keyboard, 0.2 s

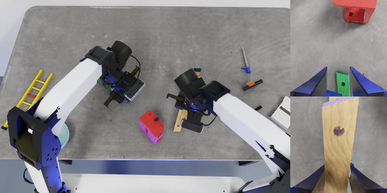R 151 725 295, 0 96 28, -95 -9 30, 26. L -51 709 323, 32 95 -4, -65 19 -73, 25. Camera 839, 0 91 41, 100 0 0

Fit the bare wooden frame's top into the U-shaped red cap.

R> x26 L> a1 f7 s15 k10 e4 l3
